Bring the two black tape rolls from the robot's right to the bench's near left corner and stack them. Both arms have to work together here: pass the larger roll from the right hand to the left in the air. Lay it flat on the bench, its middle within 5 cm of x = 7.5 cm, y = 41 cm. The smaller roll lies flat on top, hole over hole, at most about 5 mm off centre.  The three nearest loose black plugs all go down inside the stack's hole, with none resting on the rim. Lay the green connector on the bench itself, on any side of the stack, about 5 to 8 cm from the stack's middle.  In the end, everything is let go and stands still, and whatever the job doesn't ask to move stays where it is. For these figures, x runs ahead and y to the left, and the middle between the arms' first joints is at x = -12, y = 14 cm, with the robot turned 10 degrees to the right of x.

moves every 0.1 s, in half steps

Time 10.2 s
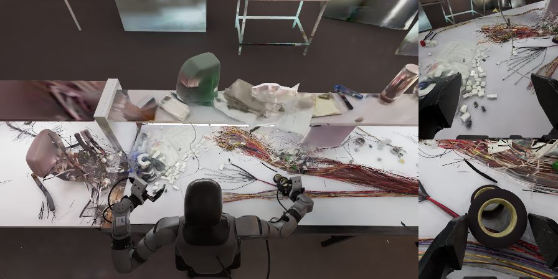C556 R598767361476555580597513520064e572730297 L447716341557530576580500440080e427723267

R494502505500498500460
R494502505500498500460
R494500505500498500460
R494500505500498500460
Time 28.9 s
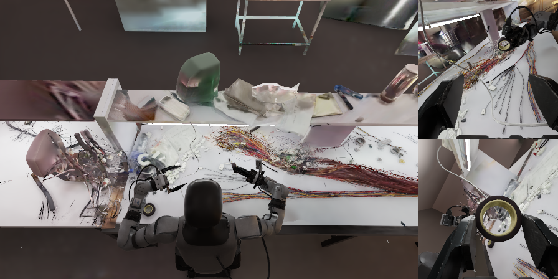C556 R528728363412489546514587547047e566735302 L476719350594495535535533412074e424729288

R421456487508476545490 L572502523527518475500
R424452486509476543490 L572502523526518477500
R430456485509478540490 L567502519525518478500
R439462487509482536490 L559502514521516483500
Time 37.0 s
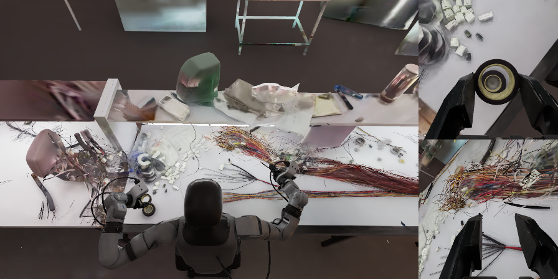C556 R581744372485550585578558479036e574728295 L432743330543584533562499421048e421702269

R563512507489524478500 L479584485492492509490
R548508504493518483500 L482558487494494505490
R558512504490522479500 L482530490497494505490
R570516507487528474500 L483508496499494504490
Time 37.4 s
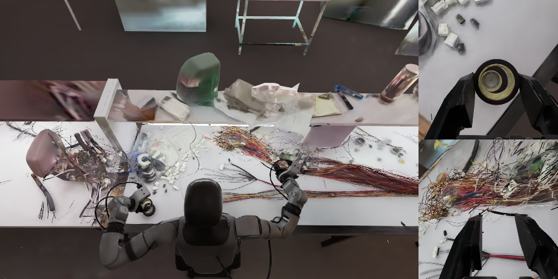C556 R589746374500555583582548468036e574727297 L432751329541586530562498422048e421703269

R581522510484532467500 L485502497499494504490
R583524506483534464500 L485502497
R580528504482536463500 L485502497
R573530504483536464500 L487500498
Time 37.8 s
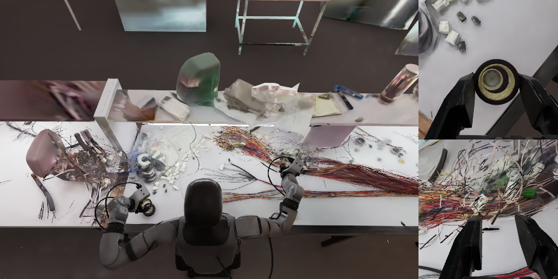C556 R600750376525560576582529450036e573727301 L431752328540586531563498422048e421703269

R550522501488524475500 L490498500
R544524499489522478500 L496500499
R540522498489522478500
R539524500490524476500
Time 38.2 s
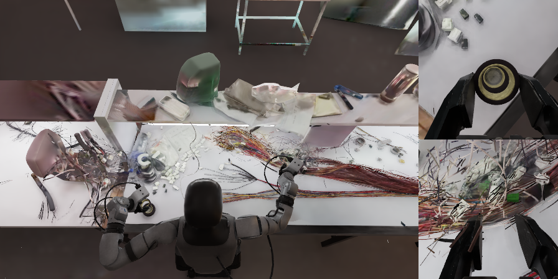C556 R605755377541561568578516439036e571728304 L430752329539586531564499423048e421703269

R529514496491516482500
R527510497494514484500
R526508498494512484500
R524508500496514485500
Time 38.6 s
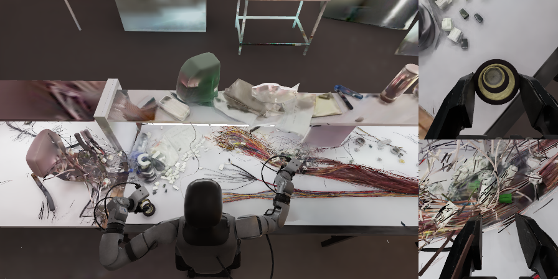C556 R607758377549560563575508434036e569730306 L430752328539586531564499423048e421703269

R523508499495512487500
R521508498495510487500
R521506498495510487500
R519506496495510487500
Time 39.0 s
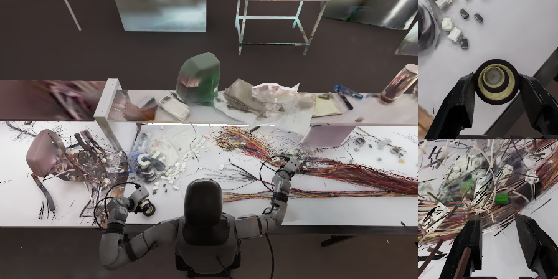C556 R608760377555559559572502430036e568730308 L430752328539586531564499423048e421703269

R518502498495510489500
R517498497498506492500
R514494497499504494500
R512494496
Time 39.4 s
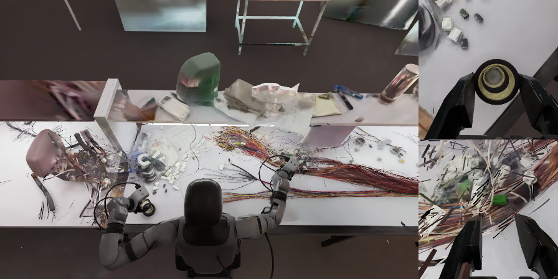C556 R609761377558558557570500429036e567730309 L430752328539586532564499423048e421703269

R511496495
R511494495
R509496497
R507496497
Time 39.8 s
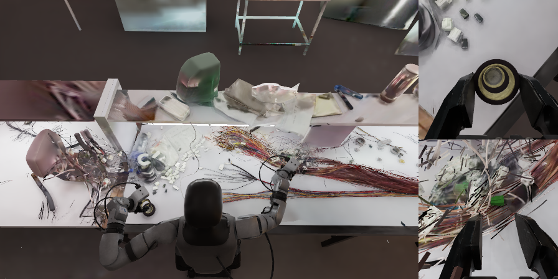C556 R610761377559558556570499428036e568730309 L430752328539586532564499423048e421703269

R506496499
R502496501
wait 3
L500520500
L500542500
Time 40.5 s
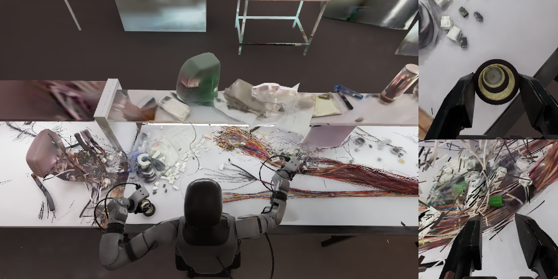C556 R611761377559558556570498428036e568730309 L430754328539587531565499424048e421703269

L503558499
L504562498
L504548498
L502534497
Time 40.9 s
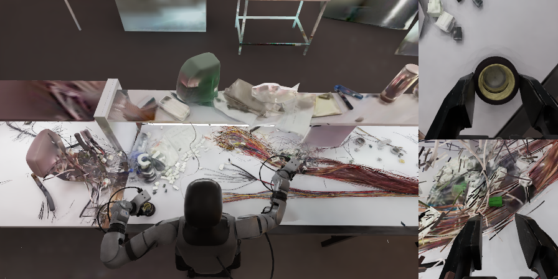C556 R611761377559558556569498428036e568730309 L429763328538587532565499424048e421705270

L504520498
L503514499
L504510501
L503506502
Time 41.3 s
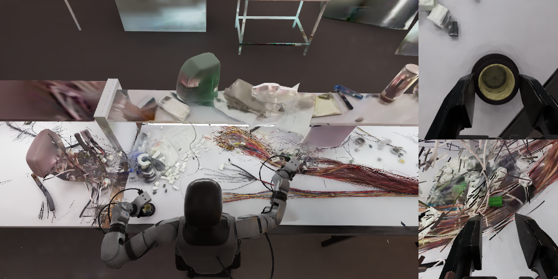C556 R611760377559558556569498428036e568730309 L429765328538587532565499424048e421706271

L503502502501504498516
L503502499498502499516
L503502499498502499514
L503498502
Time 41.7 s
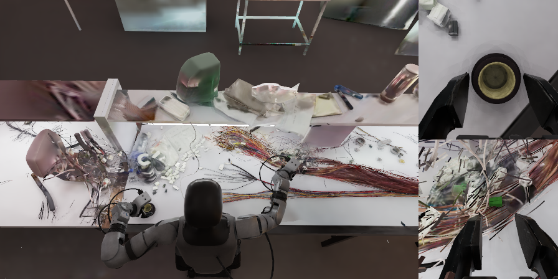C556 R611760377559558556569498428036e568730309 L429766328539587531565499424062e421706271

L503498502
hold
hold
L502474501
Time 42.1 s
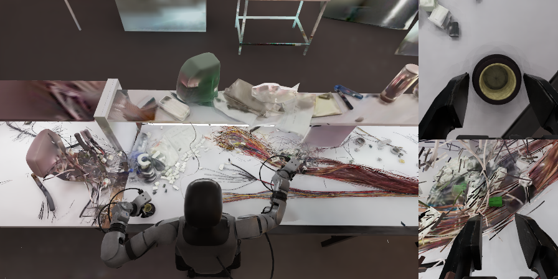C556 R611760377559558556569498428036e568730309 L429765328539587531564499423062e421706271

L502450501
L501432516503490499500
L499428533504480498500
L497460547504472498500
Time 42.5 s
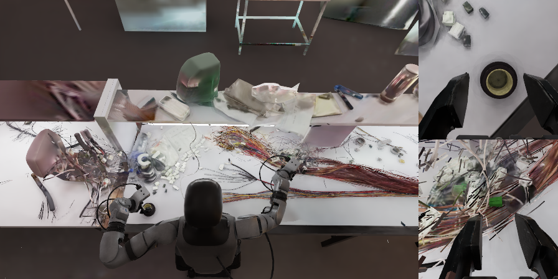C556 R611760377559557556570498428036e568730309 L429756331537586534569499427062e421704271

L497492554501468498500
L497518549501472498500
L496530534497476498500
L494532523497480498500
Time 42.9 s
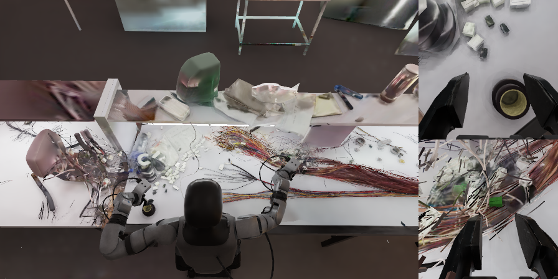C556 R611760377559557556570498428036e568730309 L429757339532586540578500437062e419704277

L496522512497488498500
L497518508498492499463
L498516510498492499463
L498514513500494500476
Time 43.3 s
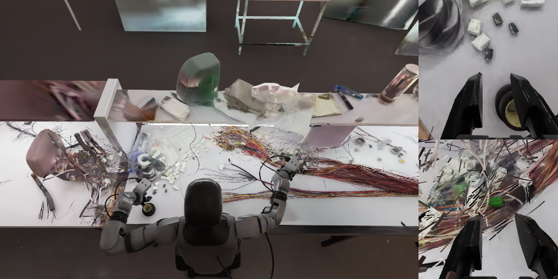C556 R611760377559557556570498428036e568730309 L429760342531586541581499442029e418705280

L499512512500494500494
L499512509
L499510512501496498500
L499510509501496498500
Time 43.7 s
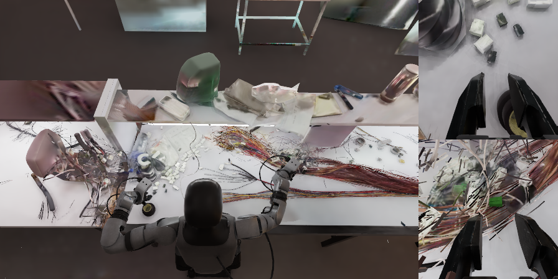C556 R611760377559557556570498428036e568730309 L429762343530586542582499444026e418705282

L499508509500494500500
L498504506
hold
hold
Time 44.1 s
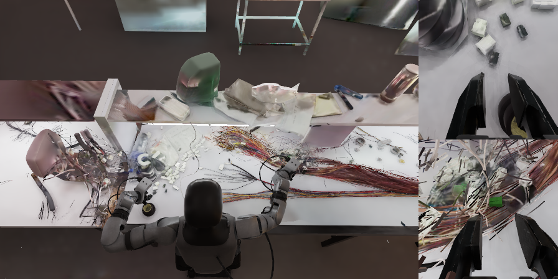C556 R611760377559557556570499428036e568730309 L429763344529586542584499445026e418706283

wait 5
L511524515
L521546529
L521550522
L513548499492500497500
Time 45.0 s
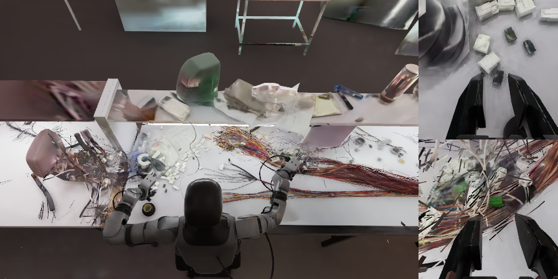C556 R611760377559557556570499428036e568730309 L431768350529585544584500445026e417707288

L505534489494500498500
L505520496
L502512497497500501474
L500506500499500502474
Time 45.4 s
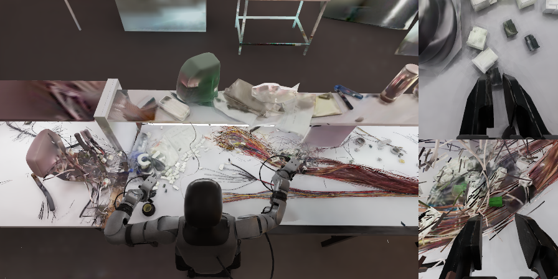C556 R611760377559557556570499428036e568730309 L432771349530586543584498445012e417709289

L499504497499500502487
L498502499500500500490
L499502497500500500490
L499502497500500500490
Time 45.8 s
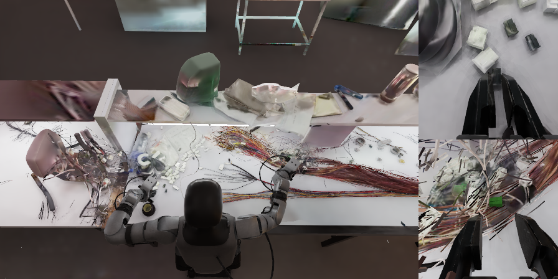C556 R611760377559557556570499428036e568730309 L432771349529586543584498446011e417708289

L499472497
L499442497
L503406495501496498490
L506384499507494497490
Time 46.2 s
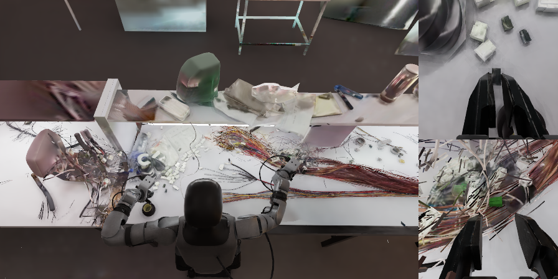C556 R611760377559557556570499428036e568730309 L431763346527588540585498448011e417704286

L500412478508492498490
L492448458510492500490
L492480465506496502490
L493490468505498503490
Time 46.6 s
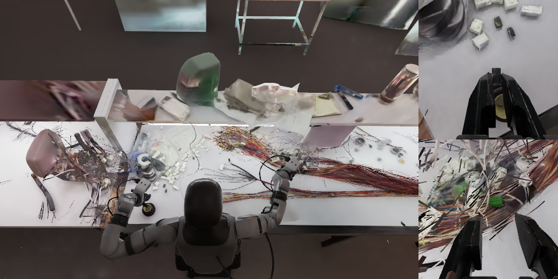C556 R611760377559557556570499428036e568730309 L430756339526586544588498452011e419706276

L496496468
L494502459503496502490
L496498481
L499498484
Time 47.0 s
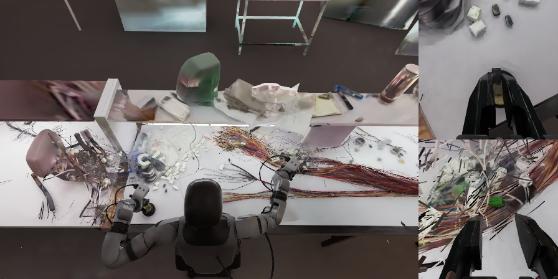C556 R611760377559557556570499428036e568730309 L429756333524586545589499454011e421707270

L498500482502500501490
L498502479
L497500483
L497500486500500500490
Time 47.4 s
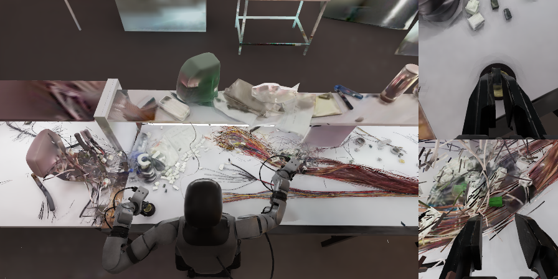C556 R611760377559557556570499428036e568730309 L428757330524586546589499455011e423707266

L499500487
L499500487
L499502484500498500490
L499502487
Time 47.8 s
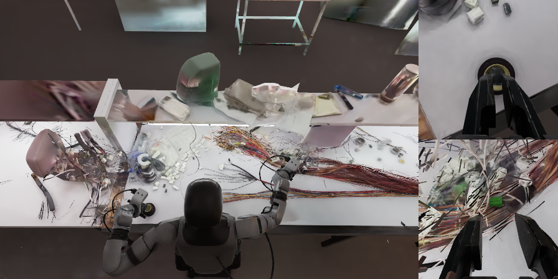C556 R611760377559557556570499428036e568730309 L428757328523586546590499456011e424706265

L500500493
hold
hold
hold
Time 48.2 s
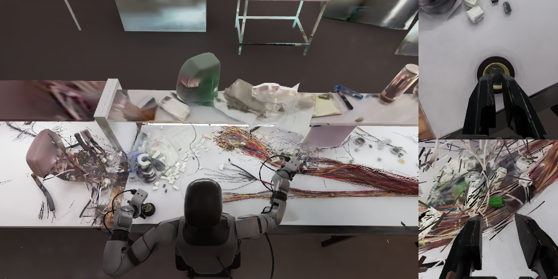C556 R611760377559557556570499428036e568730309 L428757328523586546590499457011e424706264

hold
hold
hold
hold
L502512497
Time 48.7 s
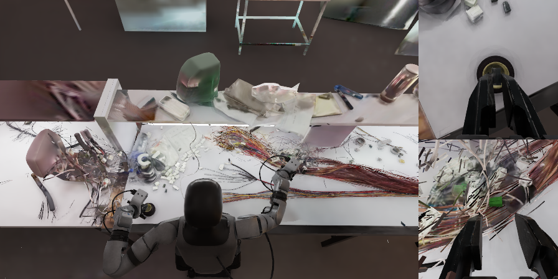C556 R611760377559557556570499428036e568730309 L428757328523586546590499456011e424706264

L503524495
L503526495
L502520497
L499512497500500500515
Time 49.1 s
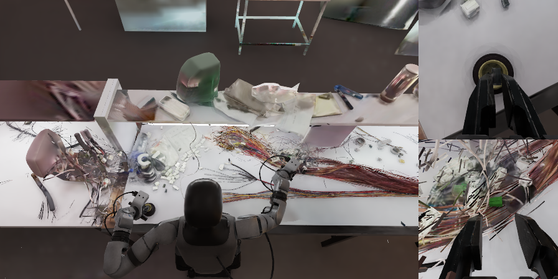C556 R611760377559557556570499428036e568730309 L429760327524586545590498456012e425707263

L501508498501500498515
L500504500501500498513
hold
hold
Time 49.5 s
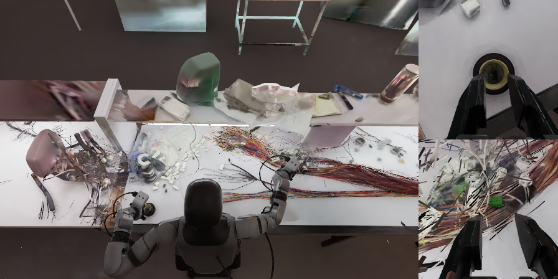C556 R611760377559557556570499428036e568730309 L429761327524585546590499456025e425708263

hold
hold
L509484511503496499500
L520466524506494499500
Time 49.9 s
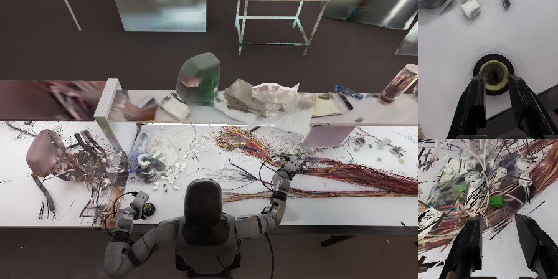C556 R611760377559557556570499428036e568730309 L429760328524585547590499457025e425708264

L538476543508490496500
L550496554509490494500
L552514551506488495500
L541518526499492494500
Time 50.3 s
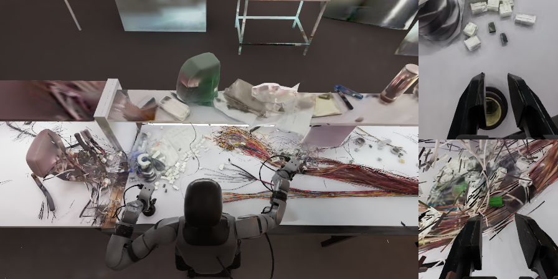C556 R611760377559557556570499428036e568730309 L436757338522581555593500462025e422713270

L535522517498494496500
L529524515
L528522519499498497500e493510527
L524520514
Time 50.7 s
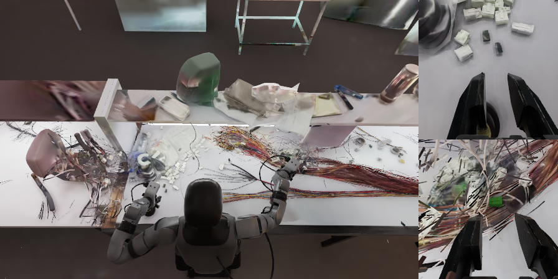C556 R611760377559557556570499428036e568730309 L440761341521580556594500465025e421717275

L520516514499498497500
L518510513
L514510507501498498500
L514508507
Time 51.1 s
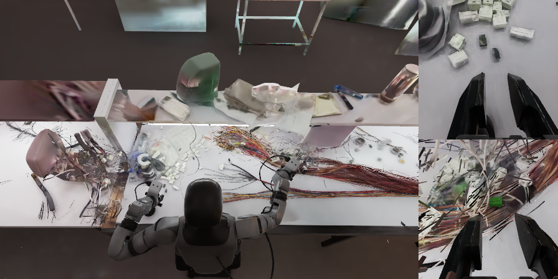C556 R611760377559557556570499428036e568730309 L443763344521580557594499466025e421718277

L513506509
L513506509
L512506508499500497500
L508504503
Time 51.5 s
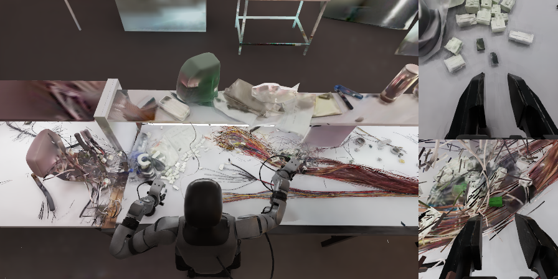C556 R611760377559557556570499428036e568730309 L444764345521579557594499467025e421720279

L506502502
L504500501
hold
L503498502
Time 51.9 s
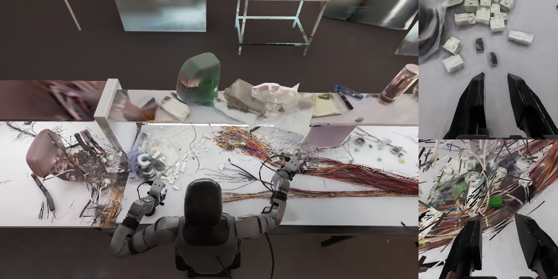C556 R611760377559557556570499428036e568730309 L444764345521579557594498467025e421720279

L503498502
hold
hold
hold
R510512510
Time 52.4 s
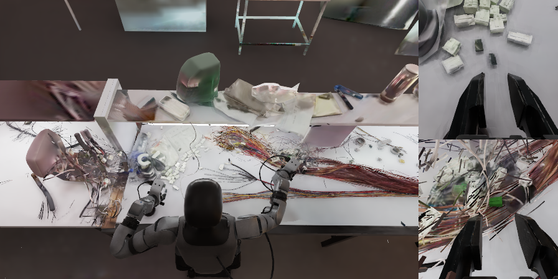C556 R611760377559557557570499428036e567730310 L445764345522579557594498467025e421720280

R521526519
R530538523 L505522518
R536544518 L511544537
R532538510495502497500 L508546535
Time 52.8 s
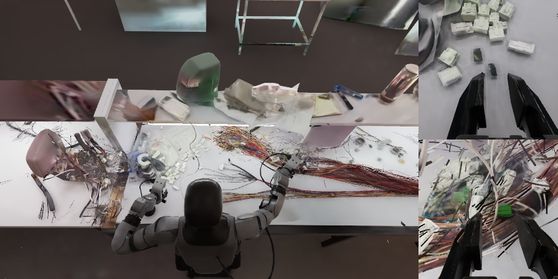C556 R614765383558557558570501428036e566726317 L446767350523578558594498466025e421722283

R527532504493502495500 L503542517
R519522496495500497500 L499526504
R515518493495500497500 L499514504
R511510491495500497464 L501508503502500501475
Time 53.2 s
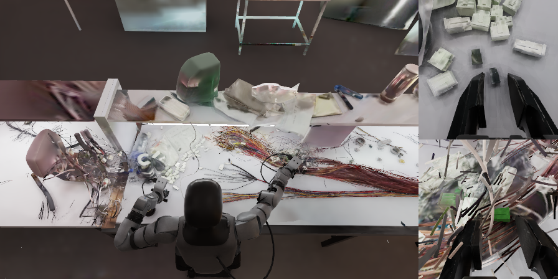C556 R616768384559558557569501427029e564721324 L447771352522579557594498467019e422724286

R506506495495500497464 L499504502502500501475
R506504495496498495478 L500504500499500502487
R505502496495498497480 L498504499499500502492
R504502498495498497480 L499504497499500502492
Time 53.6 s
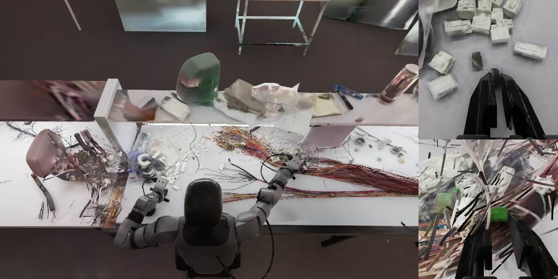C556 R617768383559557557569500428020e564720324 L447771352522579558594498467009e422725286

R501502498497498498480 L498504496499500502492
R497474493 L498474496497498501492
R492446487 L498444496
R454416493503486502490 L491412484501494498492
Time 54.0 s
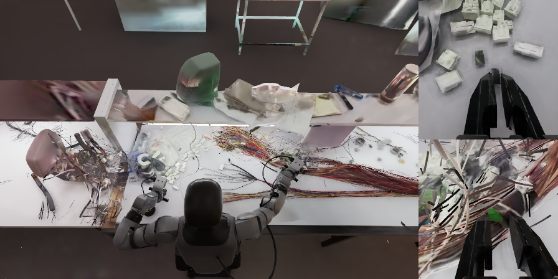C556 R618765379561558554569495428020e567725317 L446767351520580556595499468009e421723285

R423396505511474505490 L482400473504490498492
R413412506515466503490 L467426456504490498492
R412436505513462502490 L459454450506490499492
R433460505513472502490 L463476462507492500492
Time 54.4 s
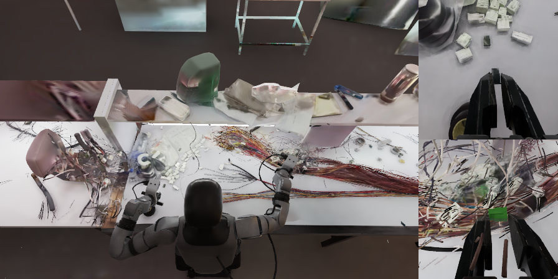C556 R604755379548557567582498443020e570728306 L441758341518581556597496475009e421719276

R436468502512472501490 L456484465509492504492
R435468499513470502490 L454490458508494503492
R443474497510474502490 L458494462505494503492
R444472500510474502490 L458490466508494506492
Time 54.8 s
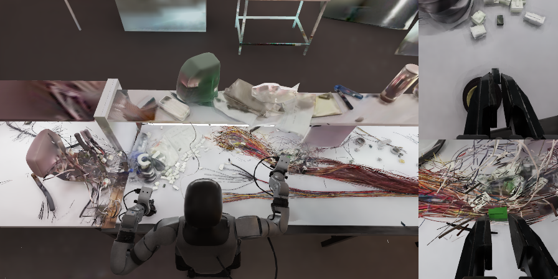C556 R593752379536554576591500458020e571730301 L434758333515580558598497479009e426717265

R447472500510476502490 L461492465507494505492
R449474496509476501490 L458496462505494503492
R470478498509484501490 L474492482505498503492
R477480498507488500490 L485494494
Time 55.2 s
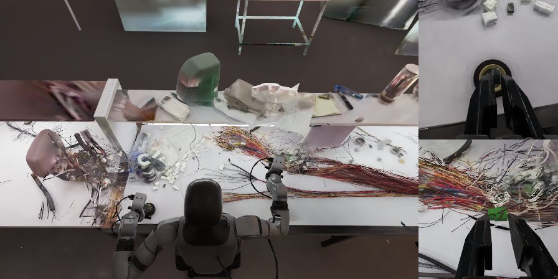C556 R584749379525552582596501471020e571730298 L429757328512579560598498482009e430715258

R478484497506488502490 L493496500e499484494
R478482497506488502490 L496498499e499482494
R482486497506490502490e496506492
R487486498506494502490e493508495 L501496503
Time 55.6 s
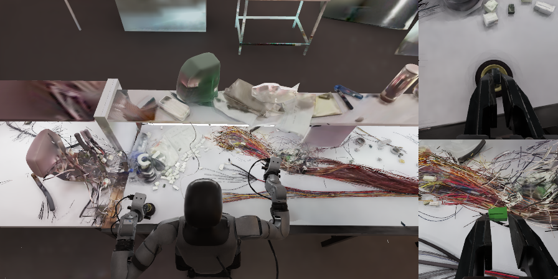C556 R579749379517551584598502479020e572730297 L428757328512579560598499482009e430713258

R493488495504496501490
R499484497506498499490
R499488497504498501490
R499486497504498501490
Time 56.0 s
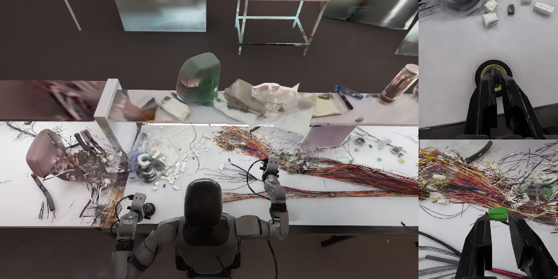C556 R576748379514550585598502483020e571731297 L428757328512579560598498482009e430713258

R499488497
R504490498
R508490498 Le498488499
R509492497 Le498488499
